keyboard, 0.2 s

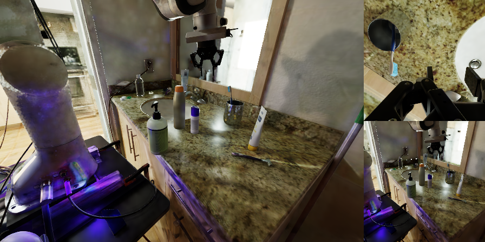R 119 93 682, 17 97 16, -95 12 28, 48. Camera 327, 1 44 90, 100 -2 0

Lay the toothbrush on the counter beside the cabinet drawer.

> d35 f5 s4 q2 l2 x4
